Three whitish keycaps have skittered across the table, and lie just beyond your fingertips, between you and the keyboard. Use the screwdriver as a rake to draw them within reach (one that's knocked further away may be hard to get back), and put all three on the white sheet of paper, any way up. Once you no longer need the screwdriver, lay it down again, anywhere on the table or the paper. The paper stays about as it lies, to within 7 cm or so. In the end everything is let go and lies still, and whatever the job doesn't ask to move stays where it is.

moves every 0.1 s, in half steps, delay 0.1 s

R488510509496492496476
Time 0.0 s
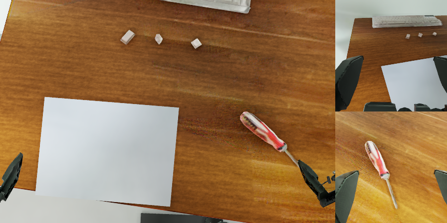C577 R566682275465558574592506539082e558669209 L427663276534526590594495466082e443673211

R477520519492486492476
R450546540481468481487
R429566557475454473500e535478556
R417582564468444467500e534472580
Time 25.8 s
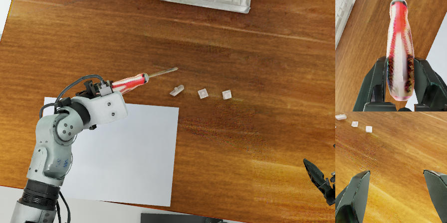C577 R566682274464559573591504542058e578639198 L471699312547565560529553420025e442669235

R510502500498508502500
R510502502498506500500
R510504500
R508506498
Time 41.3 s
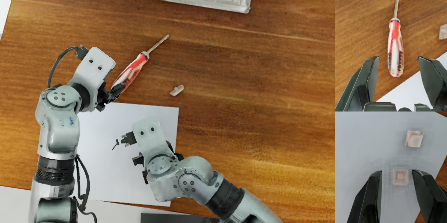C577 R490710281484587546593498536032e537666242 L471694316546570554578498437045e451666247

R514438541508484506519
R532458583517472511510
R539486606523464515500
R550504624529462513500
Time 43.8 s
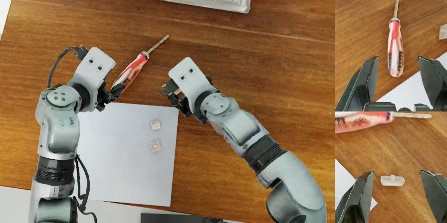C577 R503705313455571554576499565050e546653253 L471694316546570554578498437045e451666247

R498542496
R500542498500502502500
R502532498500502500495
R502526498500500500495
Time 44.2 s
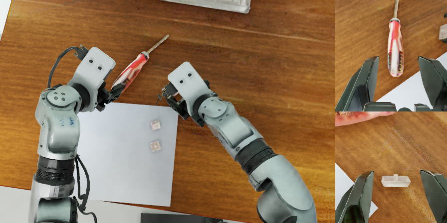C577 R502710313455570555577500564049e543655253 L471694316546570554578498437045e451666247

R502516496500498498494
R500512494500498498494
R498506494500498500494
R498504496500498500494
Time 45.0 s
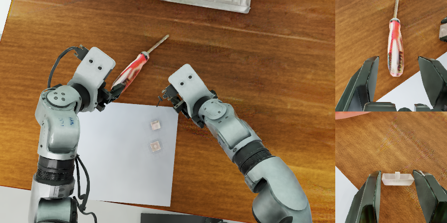C577 R502712313455570555577499564032e541656252 L471694316546570554578498437045e451666247

R500504496498500500494
R500504496498500500495
R500502498498500500495
R500502498498500500507
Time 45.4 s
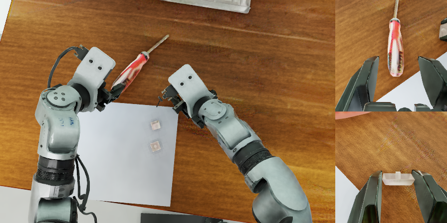C577 R502712313455570555577499564031e541656252 L471694316546570554578498437045e451666247

hold
hold
R500488500
R500472500500500500500
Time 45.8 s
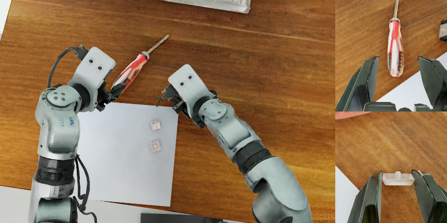C577 R502712313455570555577499564031e542656252 L471694316546570554578498437045e451666247

R473454475
R444440455504500506500
R412452422502498506500
R398466409
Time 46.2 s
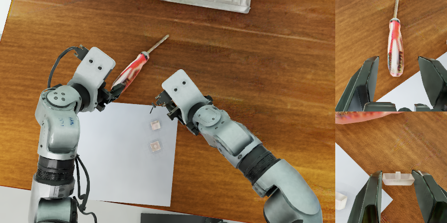C577 R498707307456571554577499564031e545657251 L471694316546570554578498437045e451666247

R395480405
R402486409
R437510441
R465532470
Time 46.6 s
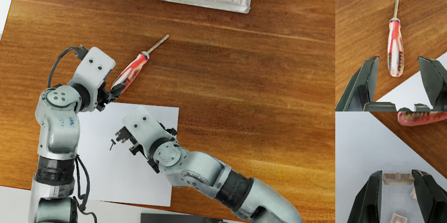C577 R480706289454571553576500565031e540663246 L471694316546570554578498437045e451666247

R490532498506504500500
R496522504506502502500
R496508504
R496498504
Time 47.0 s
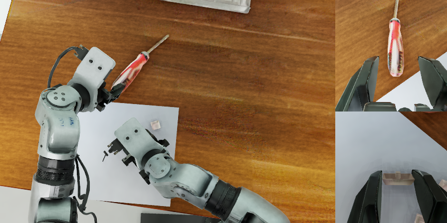C577 R478711287455571555576499565031e537665243 L471694316546570554578498437045e451666247

R496496504502502502516
R496496502502500502516
R498496502502502502509
R496494502
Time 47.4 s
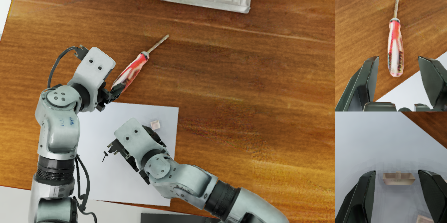C577 R478712287455571555576499565046e537666243 L471694316546570554578498437045e451666247

R496494502
R496494502
R498494502
R498498500
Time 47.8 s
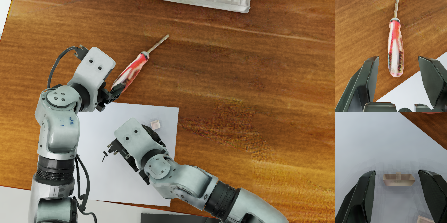C577 R478711287455570555576499564046e537666243 L471694316546570554578498437045e451666247

hold
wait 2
R502488502
R502476502
R518450489498498500536
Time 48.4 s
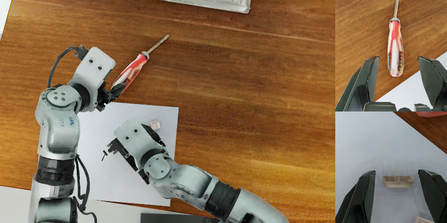C577 R478709288455569557577498564046e539666243 L471694316546570554578498437045e451666247

R535432478498498500536
R560426463498498500522
R572430449
R560446457
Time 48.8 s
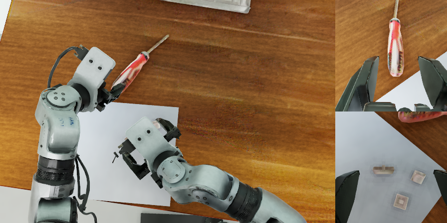C577 R489699284457570557578497563081e547665242 L471694316546570554578498437045e451666247

R538458466498494504500
R515478481
R508492490
R500500494
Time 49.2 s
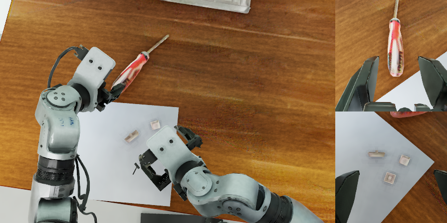C577 R493693280455569557577498564081e553664239 L471694316546570554578498437045e451666247

R500502496
R500502496
R502502496
hold
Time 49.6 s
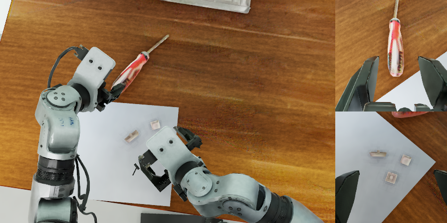C577 R493693280454569556576499564081e553664239 L471694316546570554578498437045e451666247

hold
hold
hold
hold
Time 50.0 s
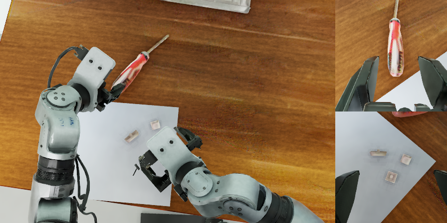C577 R493693280454569556576499565081e554664239 L471694316546570554578498437045e451666247

hold
hold
hold
hold
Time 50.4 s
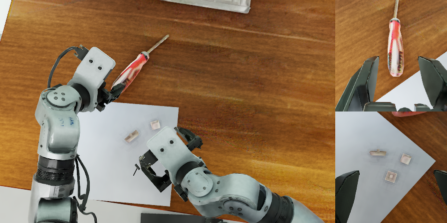C577 R493693280454569556576499564081e554664239 L471694316546570554578498437045e451666247

hold
hold
hold
hold
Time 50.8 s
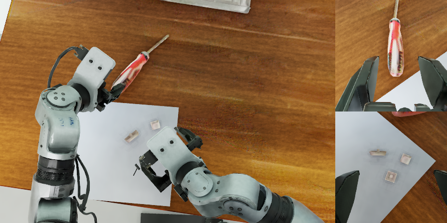C577 R493693280454569556576499564081e554664239 L471694316546570554578498437045e451666247

done
